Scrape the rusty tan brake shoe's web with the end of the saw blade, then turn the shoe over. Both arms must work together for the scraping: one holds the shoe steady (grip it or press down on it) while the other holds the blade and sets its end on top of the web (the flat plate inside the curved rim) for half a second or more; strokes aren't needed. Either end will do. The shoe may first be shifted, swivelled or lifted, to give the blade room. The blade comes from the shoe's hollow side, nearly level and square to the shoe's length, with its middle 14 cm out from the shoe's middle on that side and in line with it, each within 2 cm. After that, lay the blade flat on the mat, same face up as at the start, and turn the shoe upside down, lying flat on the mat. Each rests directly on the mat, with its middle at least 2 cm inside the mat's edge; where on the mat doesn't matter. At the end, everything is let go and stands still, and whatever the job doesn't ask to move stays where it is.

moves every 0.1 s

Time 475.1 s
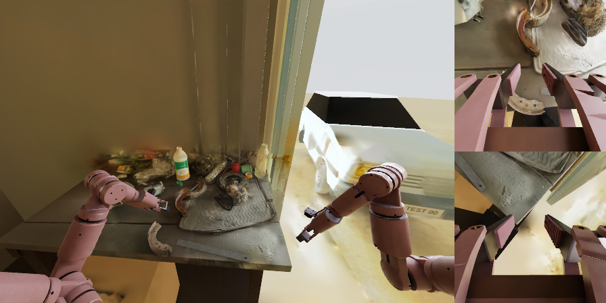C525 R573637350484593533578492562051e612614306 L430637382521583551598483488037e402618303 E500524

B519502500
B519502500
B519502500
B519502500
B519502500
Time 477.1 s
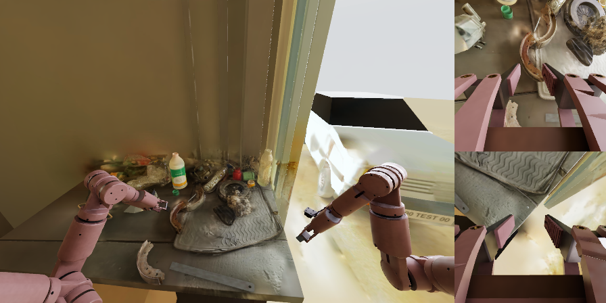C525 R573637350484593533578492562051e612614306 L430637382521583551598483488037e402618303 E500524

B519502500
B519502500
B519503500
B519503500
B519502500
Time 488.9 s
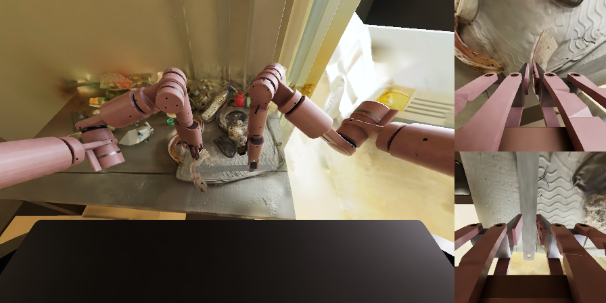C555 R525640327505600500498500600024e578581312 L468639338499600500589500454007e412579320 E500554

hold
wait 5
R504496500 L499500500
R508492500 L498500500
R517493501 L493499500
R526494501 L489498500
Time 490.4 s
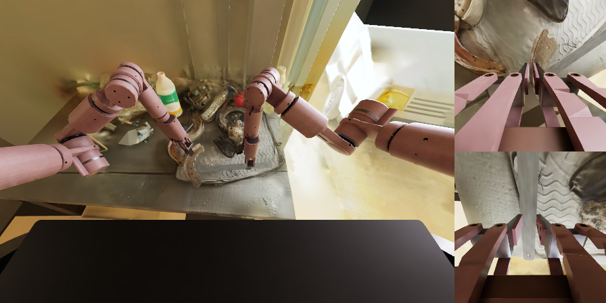C555 R520646332506600500492500600024e575579311 L463634340528596501585475453007e392589316 E500554

R452520509499496500490 L502490507500500474494
R465524506499497500490 L500491507500499475494
R476528501500498500490 L501491508500498475494
R487524499 L501491507499499475494
R496519498499500500479 L501491507499499474494
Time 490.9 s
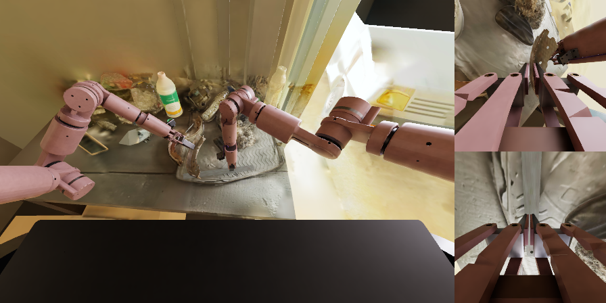C555 R506659335505600500488500599001e559572304 L466628344571570501562438451007e374603302 E500554

R498512499 L501491507499499474494
R500507500 L501492506499500475494
R500500500 L500500500500500500494
R500500500 L500500500500500500494
R499502499 L502494502502501492494
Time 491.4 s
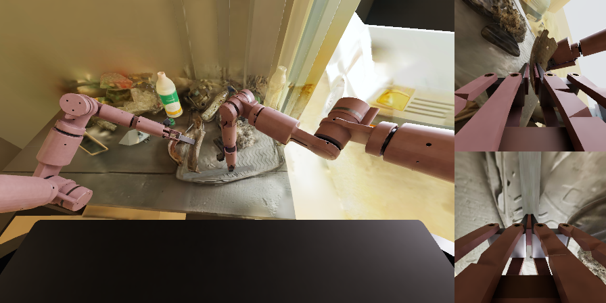C555 R505662335504600500488501599000e558571303 L467624346586551500544426450007e371608293 E500554

L498501501498499498494
hold
hold
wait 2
R500493500 L500498500500500497494
R500487500 L501497501500500495494
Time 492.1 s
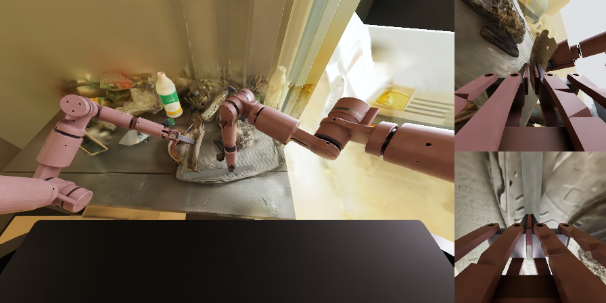C555 R506660334505600500488501599000e558572304 L467624347588548500542424450007e372609292 E500554

R499480501497503503514 L501496503500500492494
R498474501495506505506 L501495504499500488494
R497479502491511509505 L501495504499499486494
R496485500486515513500 L502494504499499485494
R497486501484516515505 L502494504499500485494
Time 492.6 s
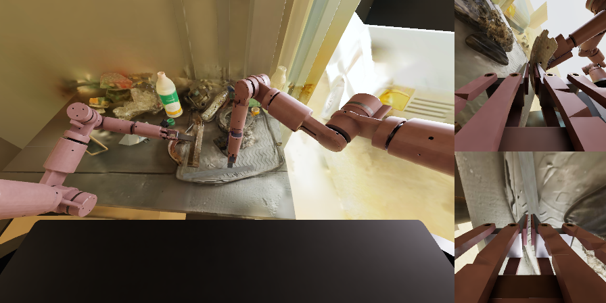C555 R504649334487598483505518598005e566572309 L468621348597525500522416451007e374613287 E500554

R497487502484517515505 L501493505499500485494
R498489503484518515507 L501493505499499486494
R497488501484517515505 L501494505499499486494
R497488501484517514507 L501495503499500490494
R497488501484517515505 L501496502499500494494
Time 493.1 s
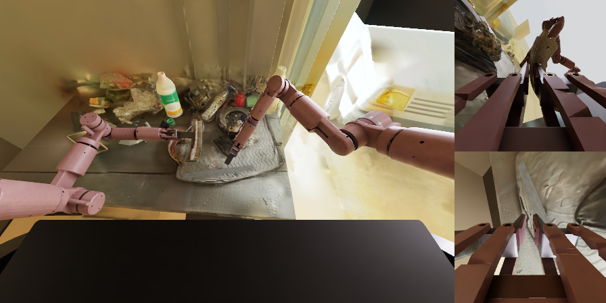C555 R501642335451580465525552582013e580583312 L468618351600502500502412452007e379615287 E500554

R497489501484517515506 L501498501
R497489501484517515505
R497489501484517515507
R497489501484517515505
R497488501484516515507
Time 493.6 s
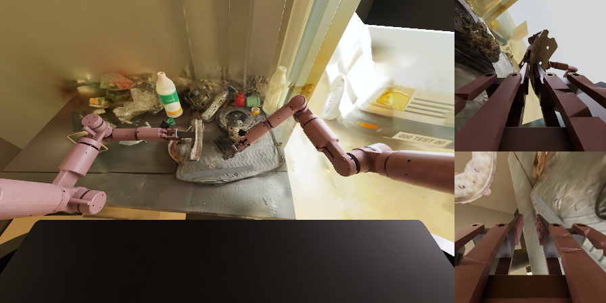C555 R499635335420549466527581552022e589600304 L468618351600500500500412452007e380615287 E500554

R497489500483516515505
R497489501483517515507
R497488501484517515505
R497489500484517515507
R497488501483517515505
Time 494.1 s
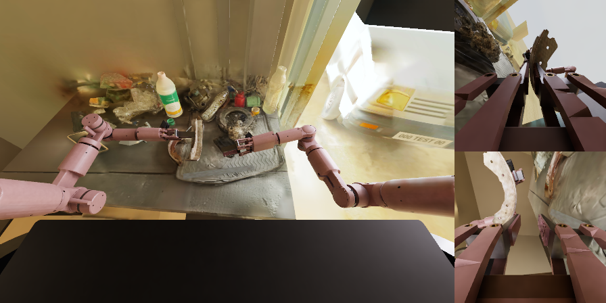C555 R497627337402515486512598516031e590615287 L468618351600500500500412452007e380615287 E500554

R493489500486514513506e481515461
R489489500488512511500e478509465
R482490500492507507500
R476492499497503503500
R481492499
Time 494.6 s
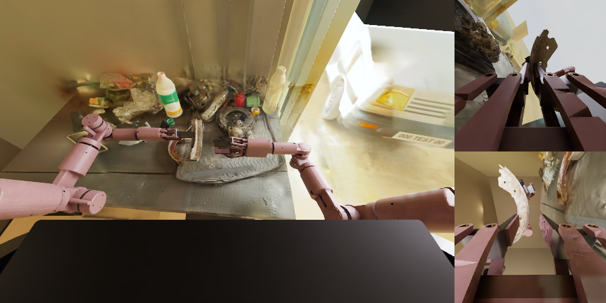C555 R489622337400499500499600500035e581619274 L468618351600500500500412452007e380615287 E500554

R487495499
R494497500
R499498500
hold
hold
R495500501500499500500
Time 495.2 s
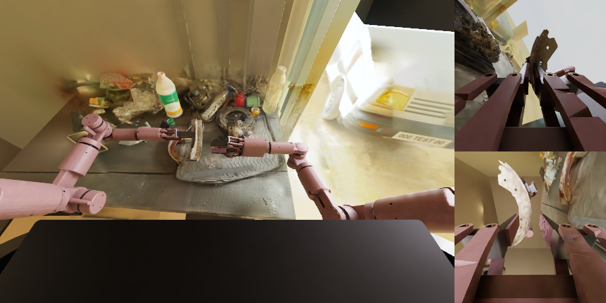C555 R486621337400499500499600500035e579618274 L468618351600500500500412452007e380615287 E500554

R490500502500498500500
R485500502500497500500
R481500502500496500500
R482499501
R485498500
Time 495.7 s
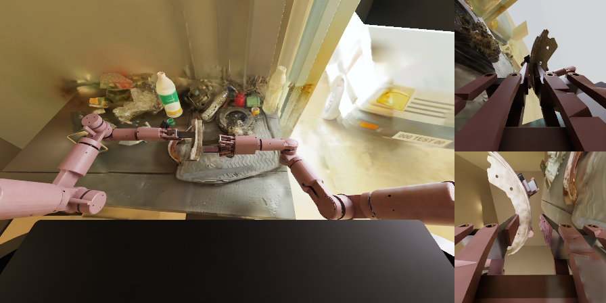C555 R478621338400499495499600499035e576614280 L468618351600500500500412452007e380615287 E500554

R489499500
R492499500
R496499500501500500465
R499499500501500500465
R500500500500500500478
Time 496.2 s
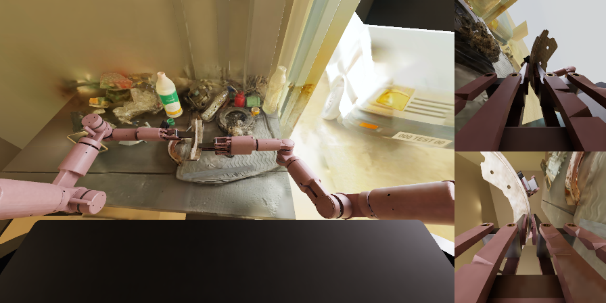C555 R475621338400499495499600501007e574613280 L468618351600500500500412452007e380615287 E500554

R500500500499500500494
R500500500500500500494
R500500500500500500494
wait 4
L500500500500500500530
L500500500500500500530
L500500500500500500524
L500500500500500500506
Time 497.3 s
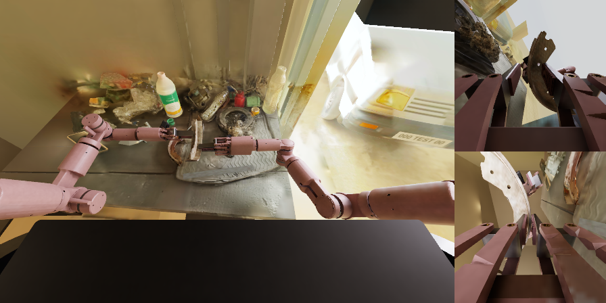C555 R475622338400500495500600500007e574613280 L468618351600500500500412452035e380615287 E500554

hold
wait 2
R504499500 L494500500
R508499500 L489500500
R515501502502498498494 L478500501
R521502503504496497494 L468500501
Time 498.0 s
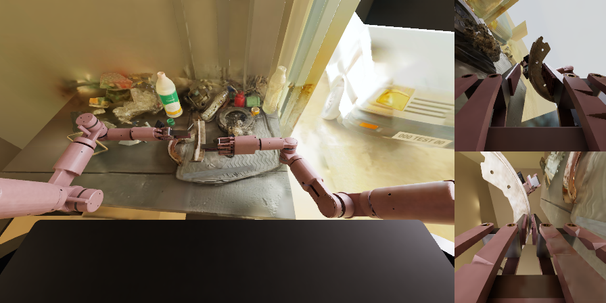C555 R479622338400501492501600502007e577613283 L462617351600500500500412452036e376613287 E500554

R524503506509492493494 L461500501
R524503507514487489494 L457500501
R524502509516485488494 L457500501
R524504510516485487494 L458500501
R524503511517485486494 L469500502
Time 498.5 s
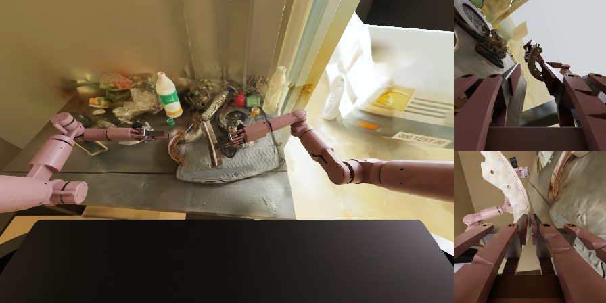C555 R492624341408527471517593532007e585601303 L440617351600500500500412452036e366608289 E500554

R524502511517485487494 L481500502
R524502510516484487494 L491499500
R525503510516484487494
R523500510517485487494
R524502510517485487494
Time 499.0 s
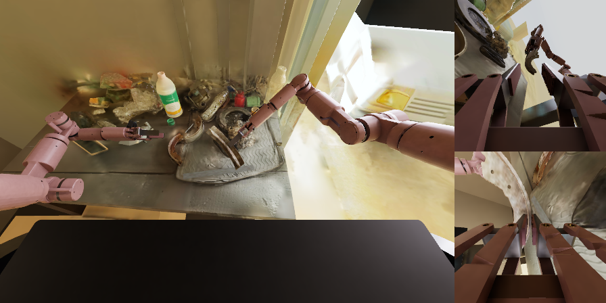C555 R506627346431560460523571566007e586575318 L436617351600500500500412452036e364606289 E500554

R523501510516484487494
R523499510516484487494e486447507
R523500508516484487494
R523502510516484487494
R523502509516484488494
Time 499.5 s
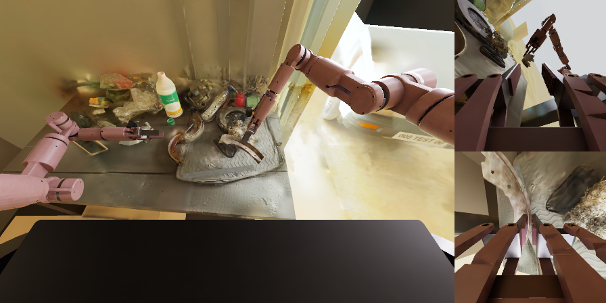C555 R520628351461586466513541590007e580555321 L436617351600500500500412452036e364606289 E500554

R523502509516484487494
R524503510517484487494
R524504511518484487494
R524505510517484487494
R524505510516484487494
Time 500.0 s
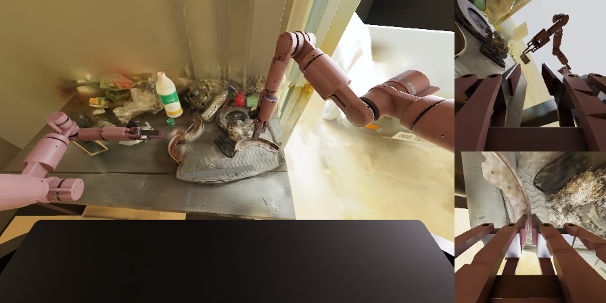C555 R532630356491599489489510599007e581563320 L436617351600500500500412452036e364606289 E500554

R517513510512488490494
R510521511509492493494e499517496
R503531511504496496494e494516494
R496538510
R496528507
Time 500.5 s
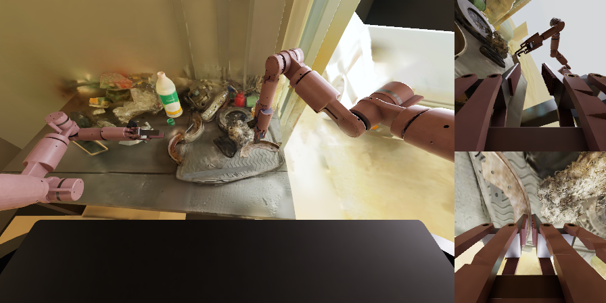C555 R535644362500600499479501598007e580569318 L436617351600500500500412452036e364606289 E500554

R498518503
R499509501
hold
hold
hold
R501506500
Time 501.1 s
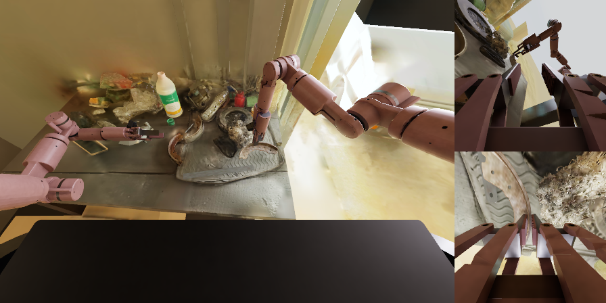C555 R534647363500600499479501598007e578569317 L436617351600500500500412452036e364606289 E500554

R501512501
R500514500
R501515499501500500494
R501511500
R500507499
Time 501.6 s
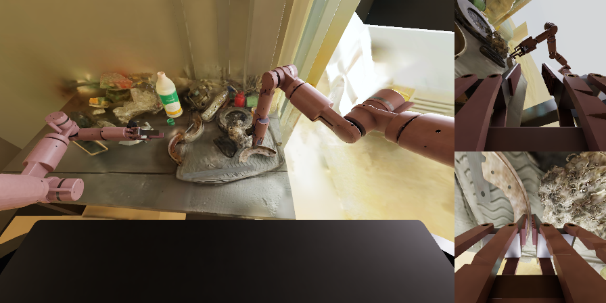C555 R535654363501600500479500598007e579572316 L436617351600500500500412452036e364606289 E500554

R500503500
hold
hold
hold
R500499500500499500530
